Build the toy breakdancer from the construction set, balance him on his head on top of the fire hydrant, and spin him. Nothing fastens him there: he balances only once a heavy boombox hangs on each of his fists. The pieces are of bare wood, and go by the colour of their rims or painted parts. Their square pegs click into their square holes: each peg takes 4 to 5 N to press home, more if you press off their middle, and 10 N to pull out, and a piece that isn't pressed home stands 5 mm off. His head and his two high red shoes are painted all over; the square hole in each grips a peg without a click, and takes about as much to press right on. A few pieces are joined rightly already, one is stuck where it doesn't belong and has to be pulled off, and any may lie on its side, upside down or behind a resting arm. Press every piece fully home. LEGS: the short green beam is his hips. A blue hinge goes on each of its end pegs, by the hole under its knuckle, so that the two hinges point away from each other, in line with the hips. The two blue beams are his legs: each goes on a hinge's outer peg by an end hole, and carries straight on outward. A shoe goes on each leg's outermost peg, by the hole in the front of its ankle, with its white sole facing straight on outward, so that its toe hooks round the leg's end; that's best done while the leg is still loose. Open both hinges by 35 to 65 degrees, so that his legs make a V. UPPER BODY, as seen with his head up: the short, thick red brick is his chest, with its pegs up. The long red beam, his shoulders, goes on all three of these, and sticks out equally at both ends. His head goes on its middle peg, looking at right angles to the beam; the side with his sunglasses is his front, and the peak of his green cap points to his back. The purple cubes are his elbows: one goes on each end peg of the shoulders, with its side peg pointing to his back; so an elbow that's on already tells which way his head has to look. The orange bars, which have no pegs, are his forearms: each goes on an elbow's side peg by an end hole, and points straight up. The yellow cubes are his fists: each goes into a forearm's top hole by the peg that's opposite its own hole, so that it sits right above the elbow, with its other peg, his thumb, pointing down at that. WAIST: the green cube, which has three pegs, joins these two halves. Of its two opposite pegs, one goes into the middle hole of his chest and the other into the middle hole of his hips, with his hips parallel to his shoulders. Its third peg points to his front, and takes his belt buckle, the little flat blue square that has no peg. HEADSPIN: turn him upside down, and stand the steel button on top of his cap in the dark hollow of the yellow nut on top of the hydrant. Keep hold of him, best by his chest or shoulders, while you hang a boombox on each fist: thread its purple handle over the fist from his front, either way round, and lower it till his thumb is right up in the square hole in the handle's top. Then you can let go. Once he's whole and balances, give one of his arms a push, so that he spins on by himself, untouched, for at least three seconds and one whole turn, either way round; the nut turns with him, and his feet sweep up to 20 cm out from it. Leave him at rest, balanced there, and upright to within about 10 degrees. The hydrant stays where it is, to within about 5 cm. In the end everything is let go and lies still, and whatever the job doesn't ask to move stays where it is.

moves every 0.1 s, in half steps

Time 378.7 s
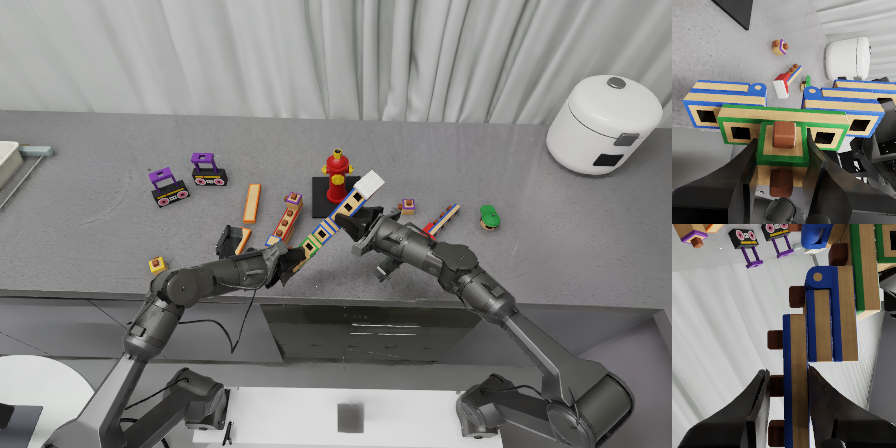C556 R504649356416510553448462424026 L484660339574549547551415508031

R491500506490498510490 L501506499
R494504508490500507490 L501504496499502501490
R493504510490500507490 L501502496
R491504508489500508490 L501504496
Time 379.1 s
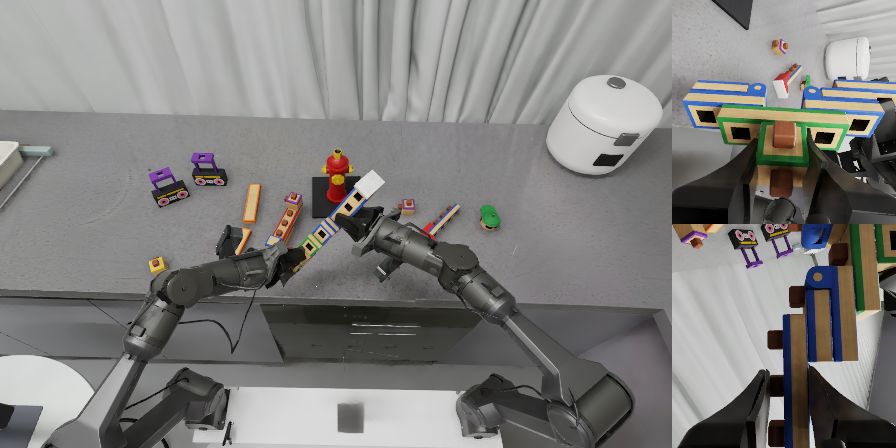C556 R504649356416510553448461424026 L484660339574549547551415508031

R491504508490500507490 L501504496
R491504508490500507490 L500504497
R491504508490500507490 L500504497
R491504508490500507490 L500504497
R491504508490500507490 L501504496
R491504508490500507490 L500504497
R491504508490500507490 L500504497
R491504508491500508490 L500504497
R491502508493500507490 L500504497
R491504508491502506490 L500504497
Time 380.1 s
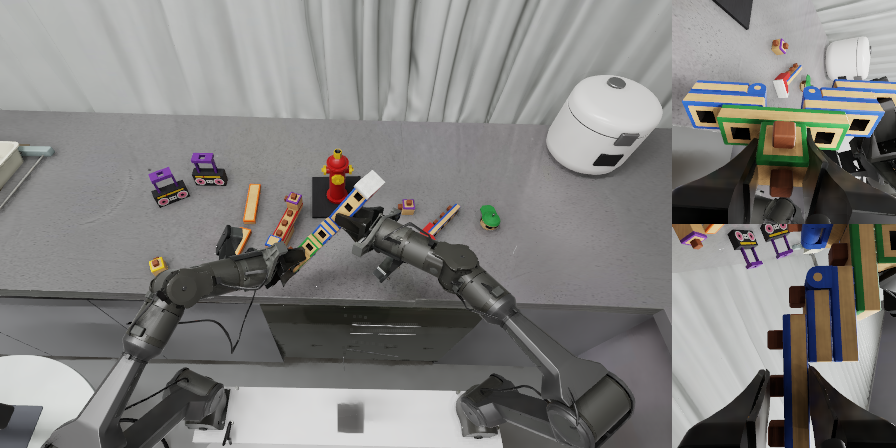C556 R504649356415510552448461424026 L484660339574549547551415508031

R491504508490502507490 L500504497
R491502508490500507490 L500504497
R493502510490502507490 L500504497
R491502508491502508490 L501504499
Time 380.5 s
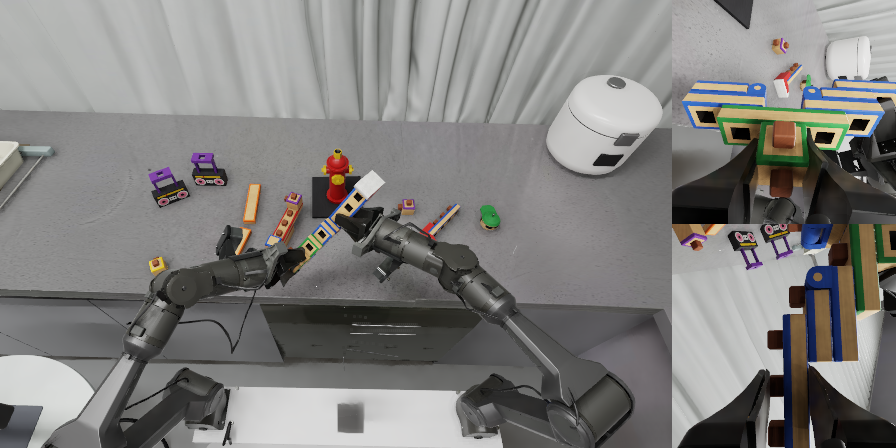C556 R504649356415510552448460424026 L484660339574549546551415508031

R493502510493502507490
R493502510493502507490
R493502510493502507490
R493502510493502507490
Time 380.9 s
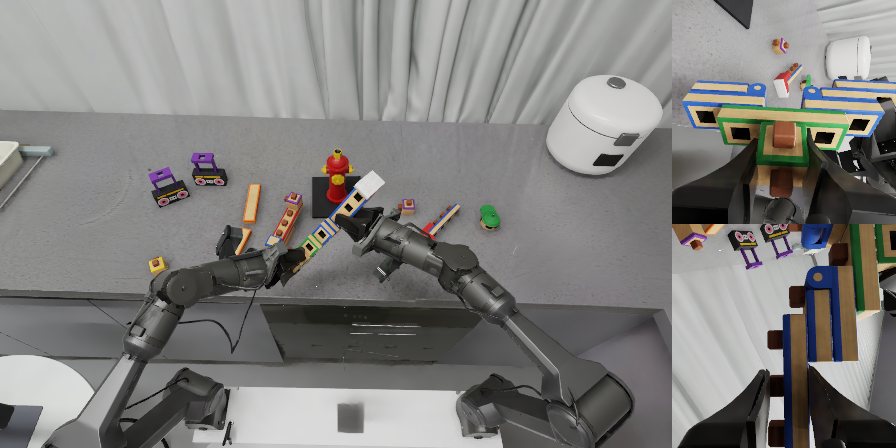C556 R504649356415510552448461424026 L484660339574549546551415508031

R493502510491500506490
R491502508491500506490
R491502508491502508490
R493500510493502507490
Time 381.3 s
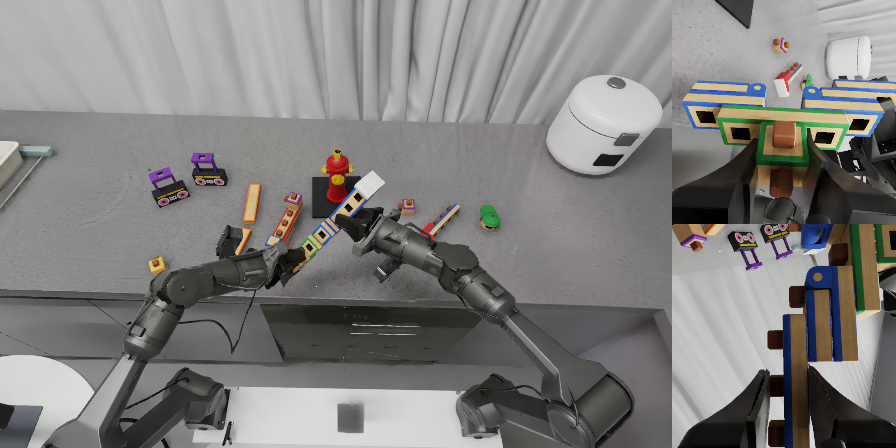C556 R504649356415510552448460424026 L484660339574549546552415508031

R493500510493502507490
R494504511488498511490 L500504500503502497490
R496508513483496514490 L500506500506504494490
R497512517476490521490 L499510501510506490490
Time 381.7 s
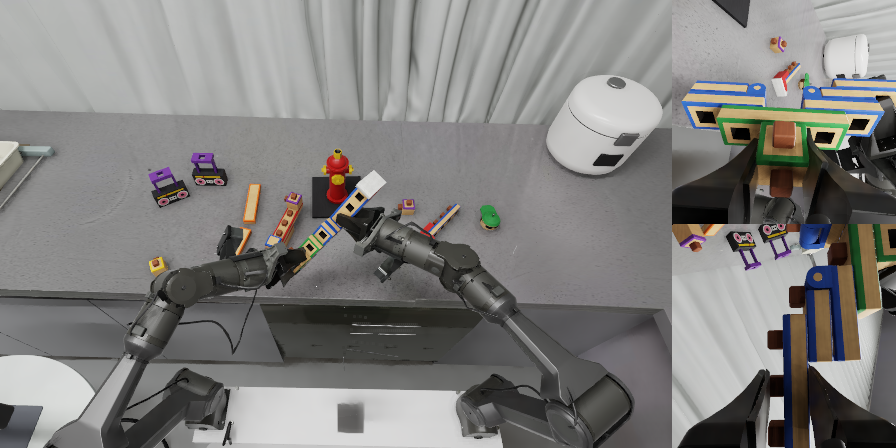C556 R505650356415510551450458424026 L484661339575547546550414506031

R498516518470488526490 L496512501514508486490
R498518518467486532490 L496512501519508485490
R498518518465484533490 L496512499519510485490
R498518518465484533490 L496510501520510483490
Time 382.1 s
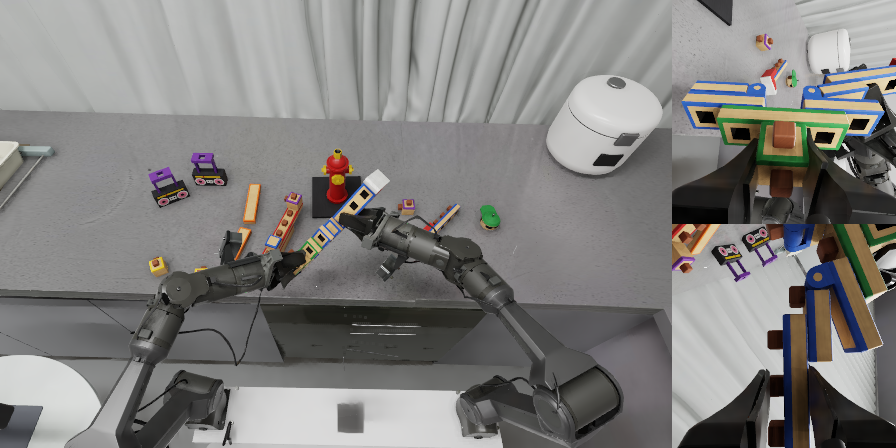C556 R506653358410507544460444428026 L484664340581537545543410497031

R498516516467484535490 L496508501520510483490
R498514513468486533490 L496504501520510483490
R498512513471488531490 L499502501517508483490
R500510511474490528490 L499500501514508486490
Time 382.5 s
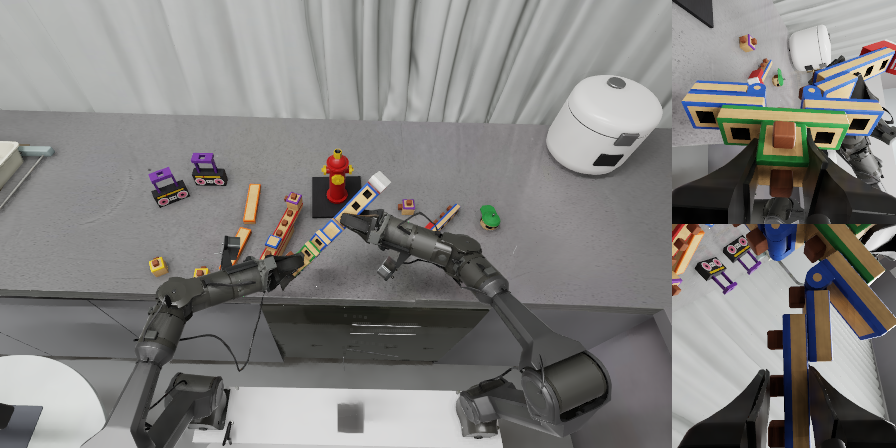C556 R506655359407502537471432432026 L483666339585527545537408486031

R500508511477492525490 L500498503512506486490
R500506511480494522490 L499494501509506489490
R500506511480496519490 L500492503507504487490
R500504511481496518490 L499490501504504490490
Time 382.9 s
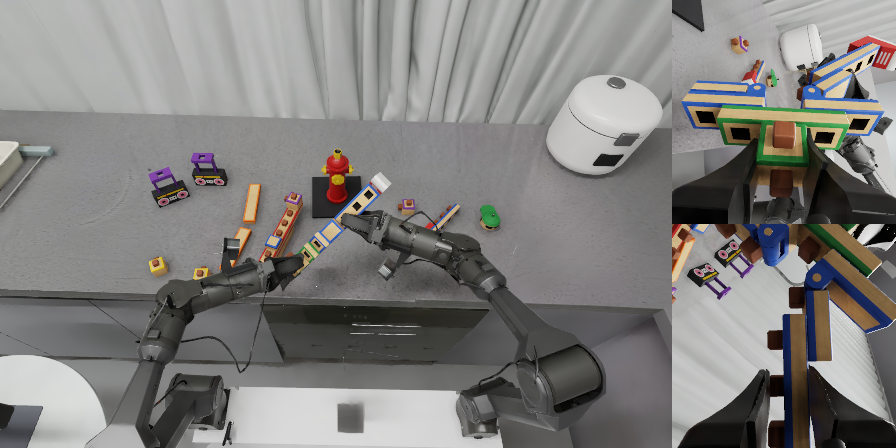C556 R506656359406499534476429434026 L483666340587523544534408481031

R500504511483498517490 L500490500504504490490
R498502510484498515490 L500490500502502490490
R498500510487500515490 L500488500502502490490
R498500510487500515490 L500488500500502492490
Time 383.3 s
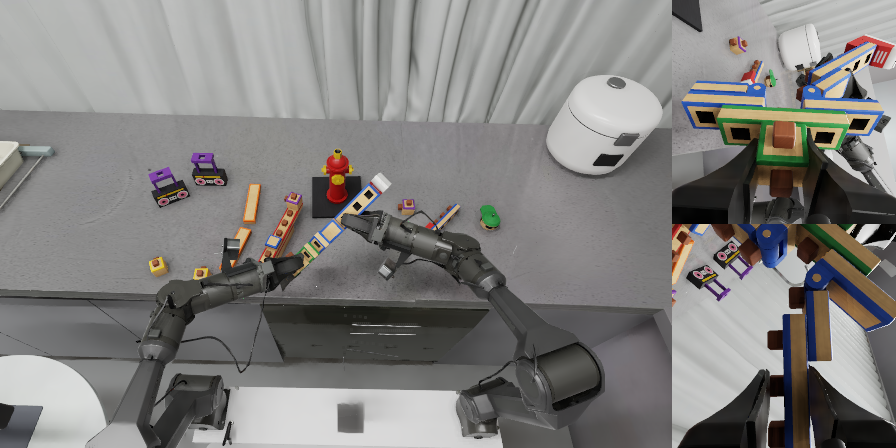C556 R506657359406499534477428435026 L483667340587522544534408480031

R500500508487500515490 L500488500500502492490
R498500510486500514490 L500488500500502492490
R498500510486500514490 L500488500500502492490
R498500510487500515490 L500488500500502492490
R498500510487500515490 L500488500500502492490
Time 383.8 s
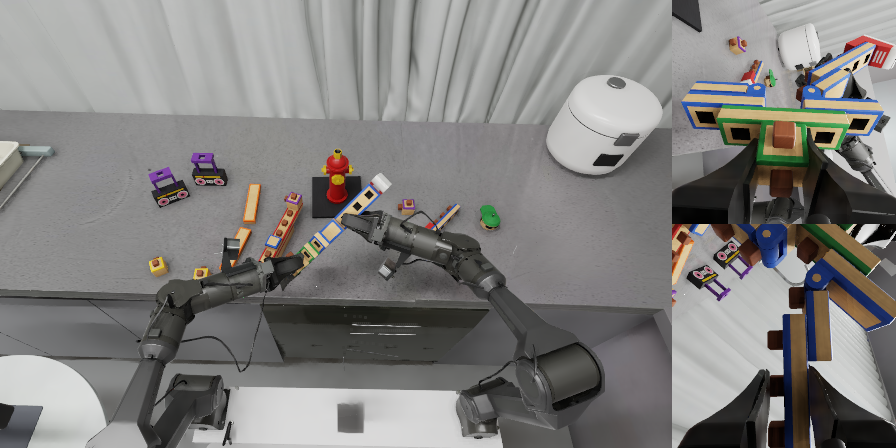C556 R506657359406499534477427435026 L483666340587522544533408480031

R498500510487500515490 L499490499500502492490
R498502510487498512490 L500492497499502493490
R500502508487498512490 L501492499
R498502510487500512490 L501494499
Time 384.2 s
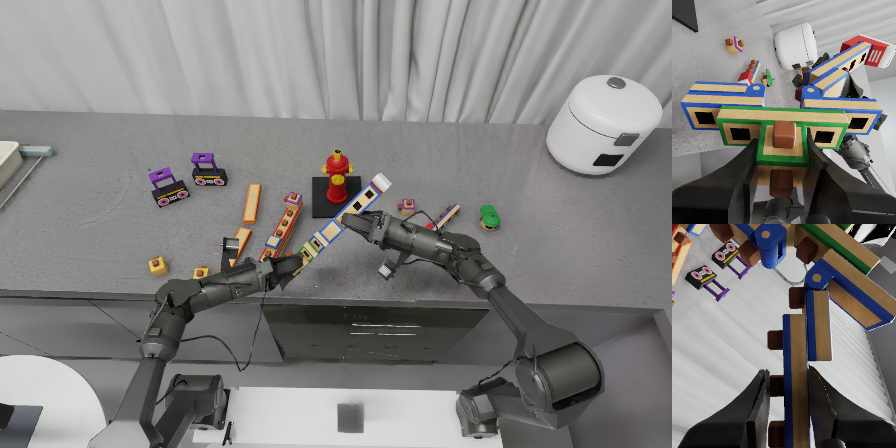C556 R506656359406498534478427436026 L483666340588520543532408479031

R498502510490500513490 L501494499
R500502508490500513490 L501494499
R500502508490500513490 L501494499
R498502510488500511490 L501494499
R498502510488500511490 L501494499
R498502510487500512490 L501494499
R500502508490500513490 L501496499
R500502508490500513490 L501496499
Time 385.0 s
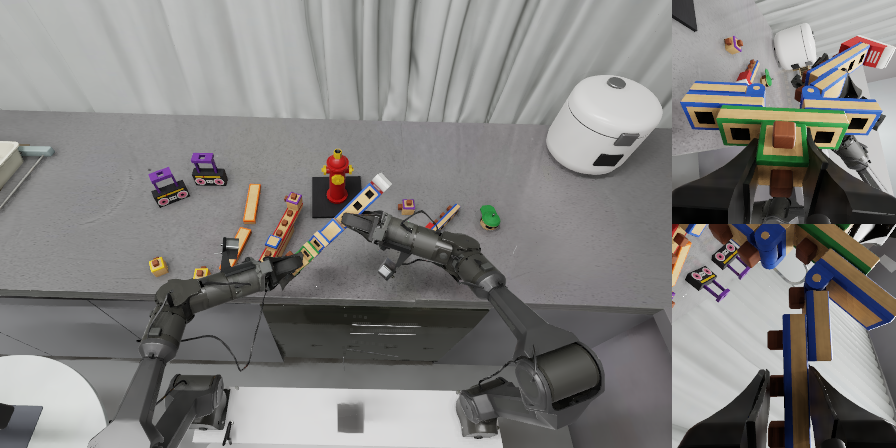C556 R506656359406498534478426436026 L483666340588520543531407479031

R497502508491500511490 L501496499
R497502508491500511490 L501496499
R498502510490500513490
R500502508491500511490 L501496499
R498502507491500511490
R500496508491500514490 L501502499
R500490508491500514490 L501508496499500501490
R500484508491500517490 L501512496497502503490
R500480508493500518490 L501518496496502504490
R500474508494500520490 L501522496494502506490
R500474508494500520490 L501522496494502506490
R500476508493500518525 L501522496494502506490
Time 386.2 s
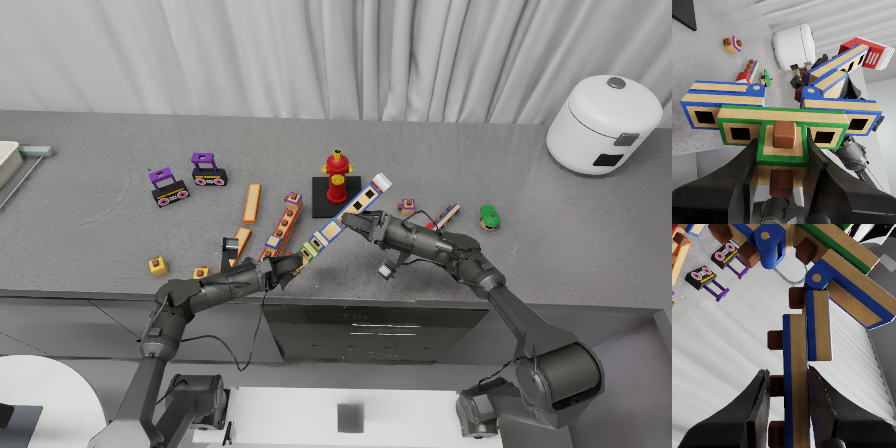C556 R506656359406498534479426436028 L483666340588519543530407480031

R500476508493500518525 L501520496497502506490
R500474508493500518520 L502520493497502506490
R500476508493500518500 L503520492497504506490
R500476508493500518500 L503518492497504506490
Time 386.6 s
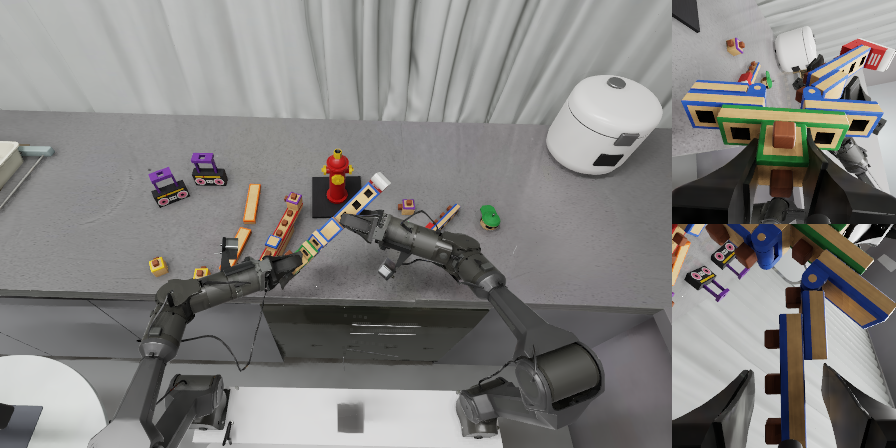C556 R506656359406498534479426436050 L483666341588520544531407481031

R500476508494500520500 L503518492497504506490
R500474508494500520500 L504518490497504506490
R500476508493500518500 L504518490497504506490
R501478510493500518500 L503518492497504506490
R501476510493502518500 L504518490497506506490
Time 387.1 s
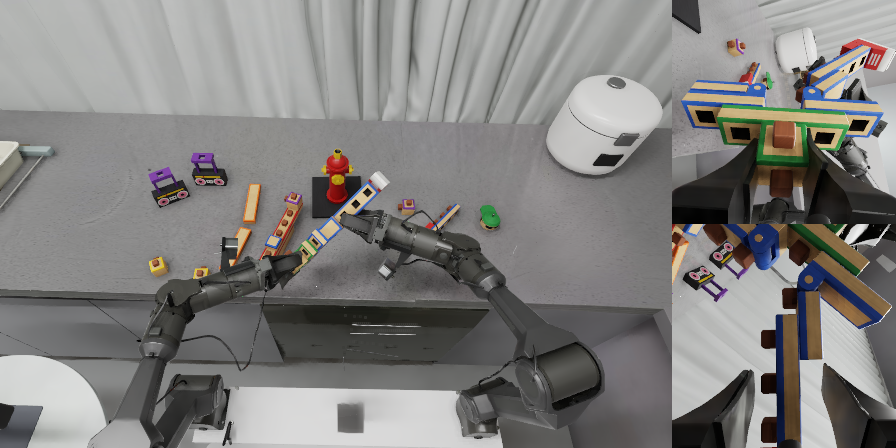C556 R506656359406498533479426436050 L482666341587520545531407482031

R501476510493502518500 L504518490498506507490
R500478511493502518500 L503516489500506506490
R501478510493502518500 L504516487500506506490
R501478510493500518500 L504516487500506506490
R501478510491500520500 L504516487500506506490
R501478510491502520500 L504518487498506507490
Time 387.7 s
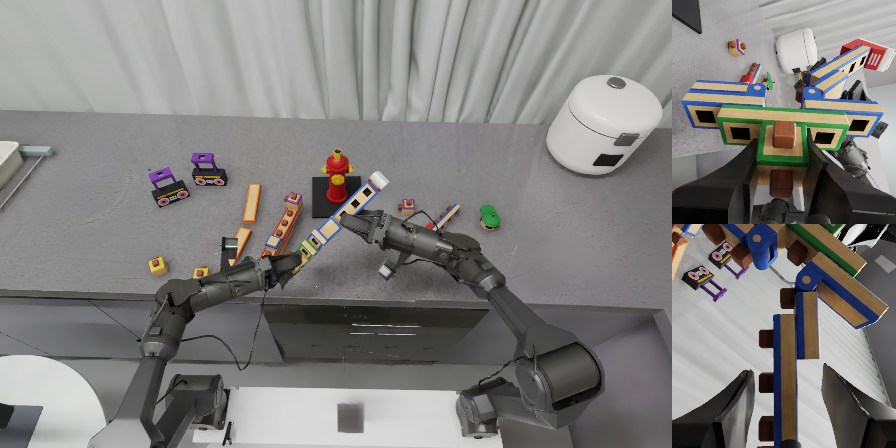C556 R506656359406497533480426436050 L482667341587520545531407482031

R500478511491502517500 L507518487498506507490
R500478511491502517500 L506518489498506507490
R500478511491502517500 L506518489498506507490
R500478511491502517500 L506518489497506506490
R500478511491502517500 L504516487500506506490
R500478511491502517500 L504516487500506506490
R500478511491502517500 L504518487498506507490
R500478511491502517500 L506518489498506507490
R501480510493502515500 L506518489497506506490
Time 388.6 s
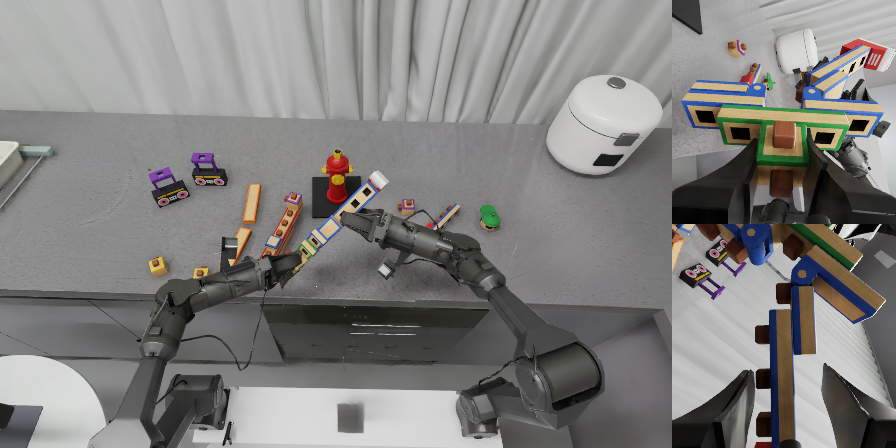C556 R506654360406495534481425437050 L482667341587520545531407482031

R500484508494500514500 L506518489497506506490
R499492504496500510500 L504516487500506506490
R497494503498498507500 L504516487500506506490
R499496501497498506500 L504518487498506507490
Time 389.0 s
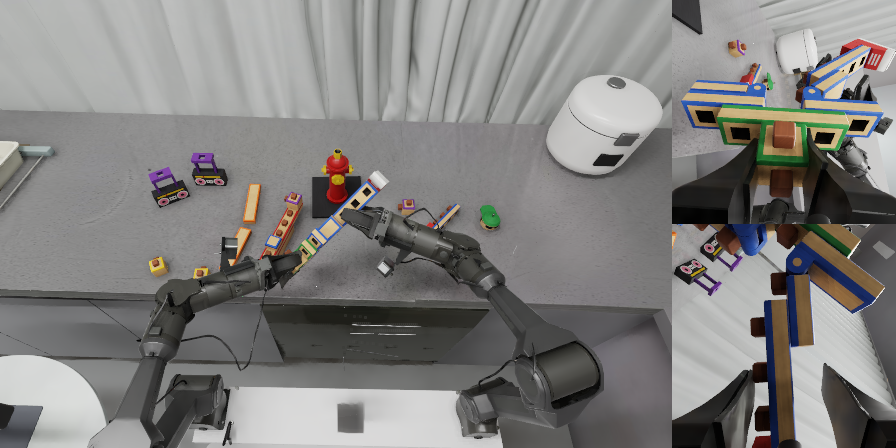C556 R506653360407493535483423438050 L482667341587520545531407482031

R497496500 L506518489498506507490
R497496500 L506518489497506506490
R499496501 L506518489498506507490
R497496500 L504516487500506506490
R497496500 L504516487500506506490
R534498489499500504500 L506518489498506507490
R571502479 L506518489498506507490
R622498497503522503500 L504516487500506506490
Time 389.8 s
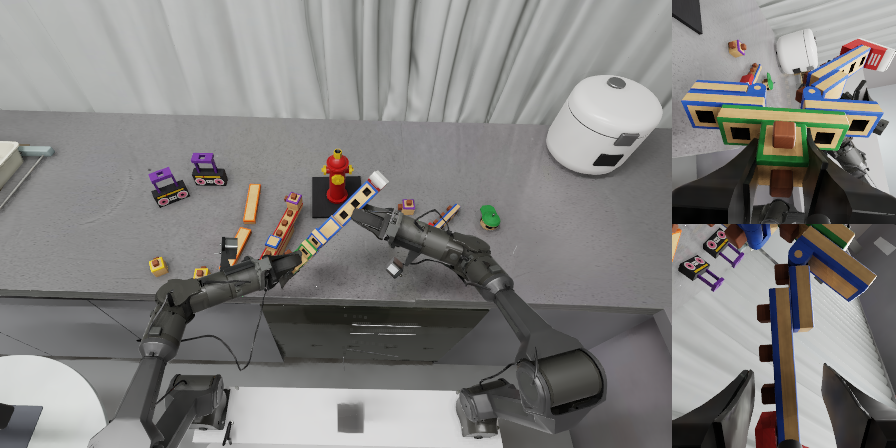C556 R514653360408492537482423438050 L482667341587520545531407482031

R650492517507540502500 L504516487500506506490
R664490531508556500500 L506518489498506507490
R668490536507562499500 L506518489498506507490
R665496524506564500500 L506518489498506507490
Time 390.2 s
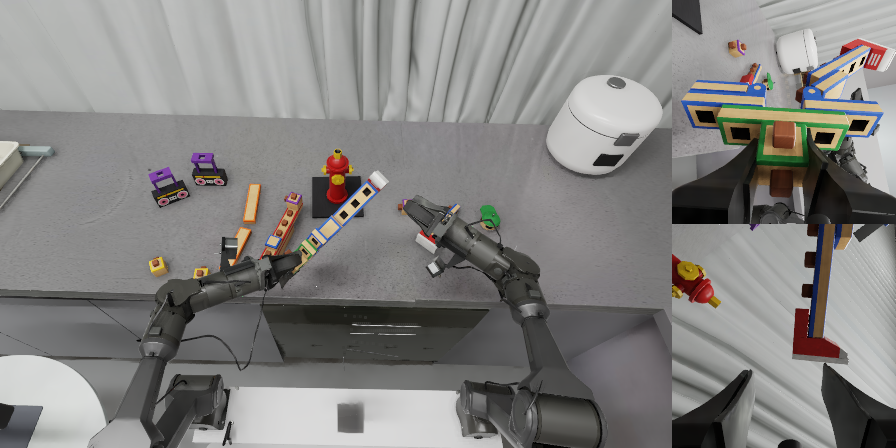C556 R541650364423490563461428442050 L482667341587520545531407482031

R662498516506564500500 L504516487500506506490
R658502503506566500500 L504516487500506506490
R656504494504566499500 L506518489498506507490
R652506490501566504500 L506518489498506507490
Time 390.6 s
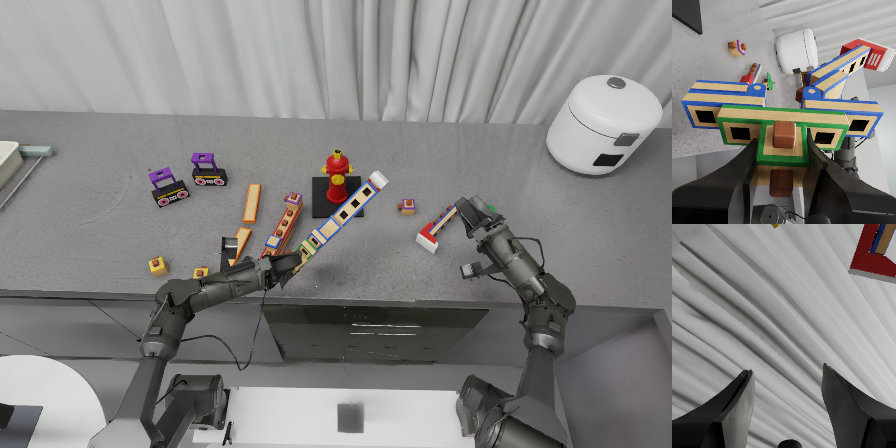C556 R567647364451487586440434456050 L482667341587520545531407482031

R652510490498566513500 L506518489498506507490
R643510501491560531500 L504516487500506506490
R636508511488554548500 L504516487500506506490
R626504521488546562500 L506518489498506507490
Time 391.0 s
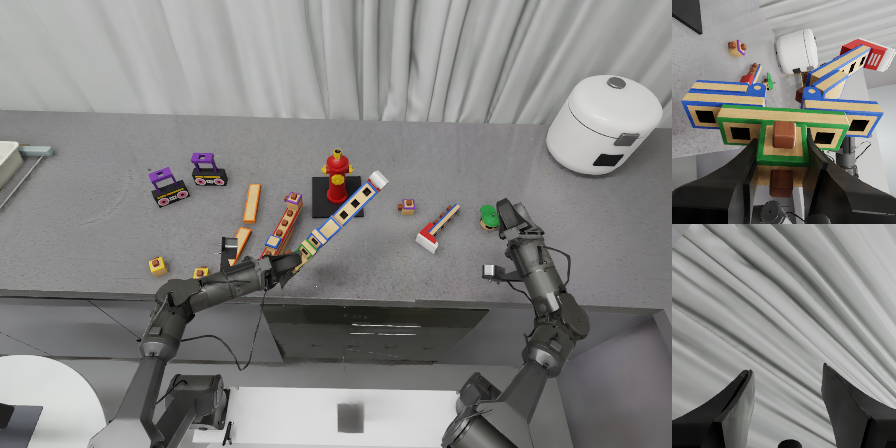C556 R587647363481486597437426477050 L482667341587520545531407482031

R617506523490540568500 L506518489498506507490
R611504523493536571500 L506518489498506507490
R608506523494534572500 L504516487500506506490
R603510520497534572500 L504516487500506506490
